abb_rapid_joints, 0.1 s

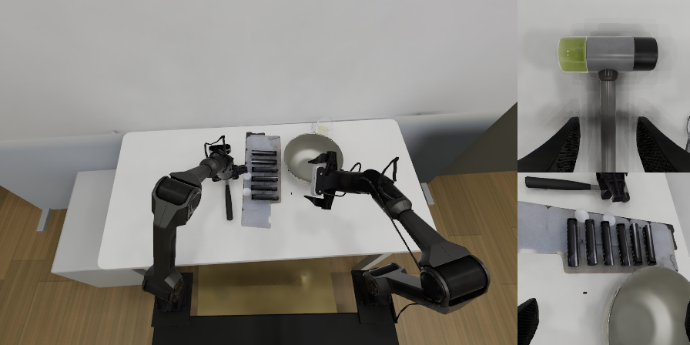R joints 17 72 -46 42 37 -99, 282 -123 220, 44 58 -69, 89 -15 43, 99. L joints -23 122 -75 12 34 -39, 413 155 18, 27 2 -96, 8 -100 0, 44. Camera -131 38 1007, 49 -1 -87, -3 -100 -1
T_ROB_R: MoveAbsJ [17.1,72.3,-45.5,42.1,37.1,-99.4], vmax, fine, tool0;
T_ROB_R: g_MoveTo 98.8;
T_ROB_L: MoveAbsJ [-22.9,121.8,-74.8,11.9,34.1,-38.6], vmax, fine, tool0;
T_ROB_L: g_MoveTo 44.4;

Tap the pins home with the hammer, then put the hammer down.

T_ROB_R: g_MoveTo 99.9;
T_ROB_L: MoveAbsJ [-22.9,122.0,-75.1,12.1,34.3,-39.2], vmax, fine, tool0;
T_ROB_L: g_MoveTo 0.0;
